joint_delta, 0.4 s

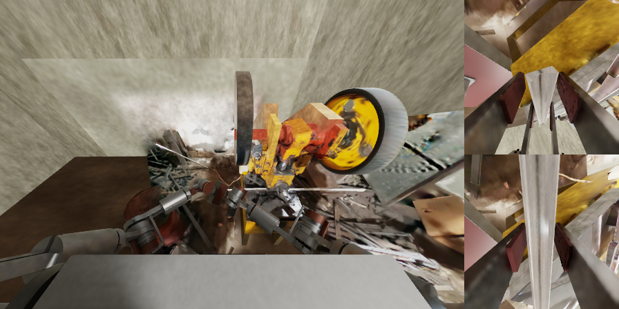R joints 135 -106 -144 -44 0 77 -10, 496 -44 9, 43 -17 -89, 78 -42 46, 30. L joints -114 -97 139 -57 -37 51 -91, 534 29 8, 12 -54 -83, 80 -44 40, 38. Torso joints 168. Base. Camera 58 0 886, 74 0 -68, 0 -100 0

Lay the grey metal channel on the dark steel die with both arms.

R500503500487500509500485 L500502501490502505493477 B500500500
